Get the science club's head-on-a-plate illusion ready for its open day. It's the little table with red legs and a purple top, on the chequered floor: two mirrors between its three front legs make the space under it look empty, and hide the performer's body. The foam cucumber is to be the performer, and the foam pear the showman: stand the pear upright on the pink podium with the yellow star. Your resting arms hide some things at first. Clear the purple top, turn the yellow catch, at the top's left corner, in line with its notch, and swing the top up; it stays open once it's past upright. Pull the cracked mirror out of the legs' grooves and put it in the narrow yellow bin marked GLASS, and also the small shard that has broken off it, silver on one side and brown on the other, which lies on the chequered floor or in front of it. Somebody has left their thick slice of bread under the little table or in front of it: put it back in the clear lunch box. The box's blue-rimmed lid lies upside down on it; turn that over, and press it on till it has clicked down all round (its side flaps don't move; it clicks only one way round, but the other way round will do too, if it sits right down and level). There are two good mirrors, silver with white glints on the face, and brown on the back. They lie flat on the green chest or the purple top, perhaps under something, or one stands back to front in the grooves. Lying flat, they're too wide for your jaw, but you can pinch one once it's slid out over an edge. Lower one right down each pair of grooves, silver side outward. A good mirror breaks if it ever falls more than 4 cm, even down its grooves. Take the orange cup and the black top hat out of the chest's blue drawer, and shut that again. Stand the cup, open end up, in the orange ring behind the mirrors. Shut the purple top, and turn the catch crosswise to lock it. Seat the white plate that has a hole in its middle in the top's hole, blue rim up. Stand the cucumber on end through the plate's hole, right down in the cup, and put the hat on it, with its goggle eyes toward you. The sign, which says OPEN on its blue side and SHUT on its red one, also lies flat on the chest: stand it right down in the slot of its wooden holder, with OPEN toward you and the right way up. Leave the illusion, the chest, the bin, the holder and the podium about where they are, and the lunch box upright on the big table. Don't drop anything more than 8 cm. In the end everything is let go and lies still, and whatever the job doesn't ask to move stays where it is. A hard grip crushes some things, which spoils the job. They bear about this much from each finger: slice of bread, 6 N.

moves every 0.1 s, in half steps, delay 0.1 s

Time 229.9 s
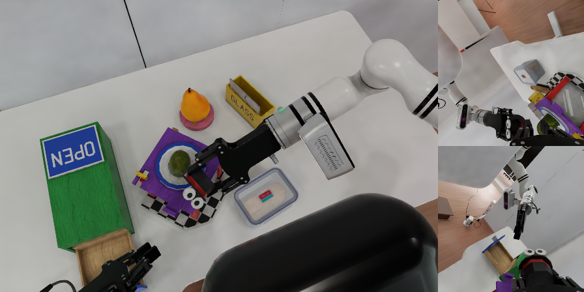C566 R487633300419542459443430543047e594598300 L468642271568529567438573530021e444602177

R484478526550482469490 L427566432484476517500
R482486527552482470490 L428566430482474516500
R480492526552482470490 L428566430482474516500
R481496524550482469490 L431564431485476515500
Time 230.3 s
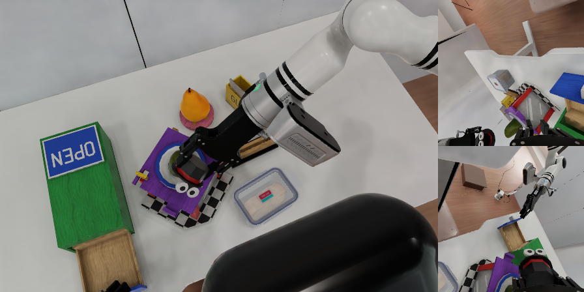C566 R485630304436571470424436512047e587581314 L454655257551544573426567511021e450597169

R481494524550482469490 L433562434485476515500
R480494522550480469490 L447548447488480512500
R477492523550480469490 L459536458490486509500
R476494520548480470490 L478518480494492504500
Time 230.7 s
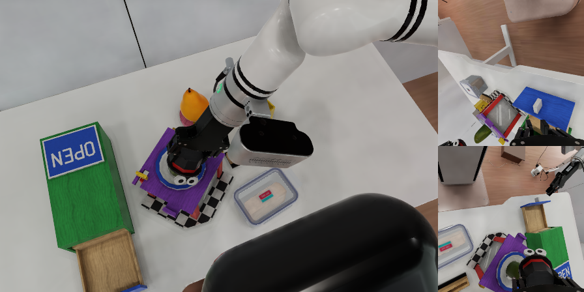C566 R482631309458590491411457484047e569565320 L442666246536555575420559495021e454595166

R475494518548480470490 L490508493
R476494516546482470490 L496502500
R476494511543482471490
R482496507533486479490
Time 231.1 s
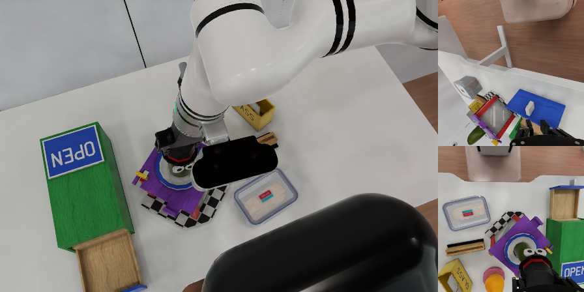C566 R479630314479596518408486464047e547554316 L441668244534557575419559492021e454594165

R486496503524490484490
R492498503512496492490
R493498497
hold
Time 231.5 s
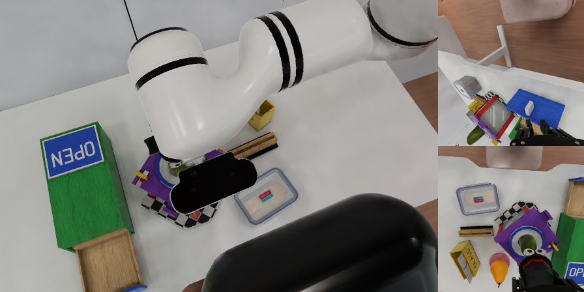C566 R477630315486594530409500458047e537551311 L441668244534557575419558492021e454594165

hold
R497516501
R498534504
R502546501
R501546498
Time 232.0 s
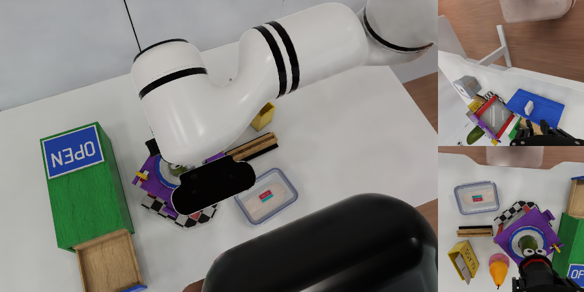C566 R477634316486594531409500458047e537553311 L440668244534557575419558492021e454594165

R499544497
R499542497
R501526498
R502510496
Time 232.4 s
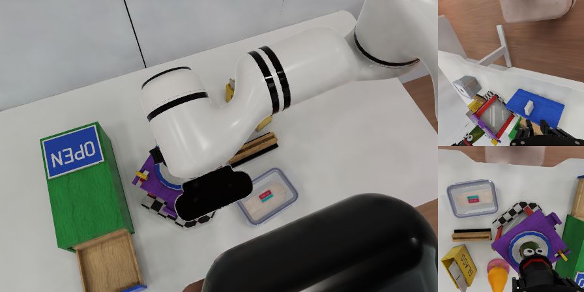C566 R477642316486594531409500458047e536558311 L440668244534557575419558492021e454594165

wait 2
R498504499
R498508499
R501510498
R501510498
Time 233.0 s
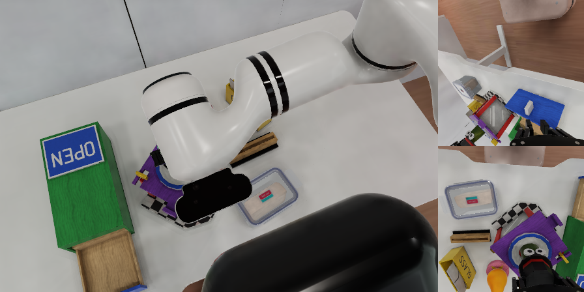C566 R477643316486594530409500458047e536559311 L440668244534557575419558492021e454594165

R501510498
R498512499
R500512500
R501510498
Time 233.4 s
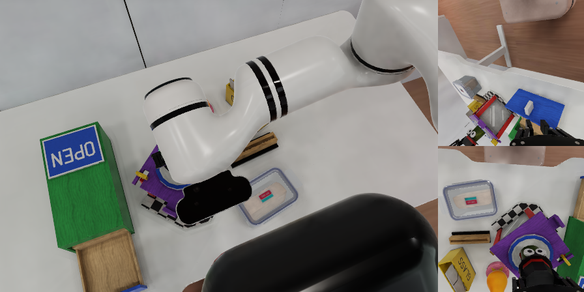C566 R477645316486594531409500458047e536560310 L440668244534557575419558492021e454594165

R501510498
R500500500
R500500500500500500490
R501500498
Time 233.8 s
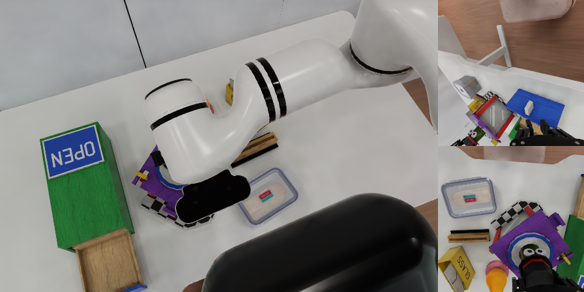C566 R476645317485594531409500458047e536560310 L440668244534557575419558492021e454594165

hold
hold
hold
R501500498500500500516 L498518504
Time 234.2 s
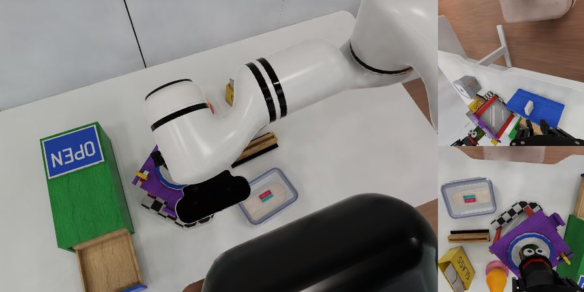C566 R476645317485594531409500458047e536560310 L440668244534557575419558492021e454595166

R501498498500500500516 L496538509
R500498500500500500514 L497546518
L496542524
R504478495 L494526530
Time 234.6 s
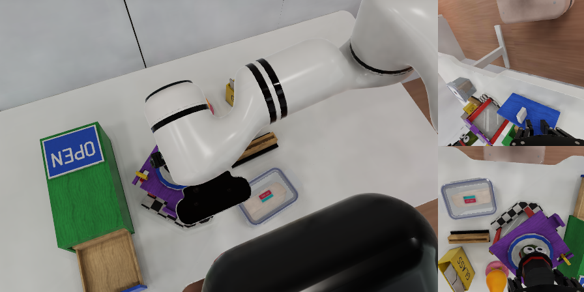C566 R476645316485594531409500458061e536560311 L439675246533558575419558491021e452598169

R507460488 L490512533
R528444497 L485504546
R549436508 L480500557
R575444532 L477498564
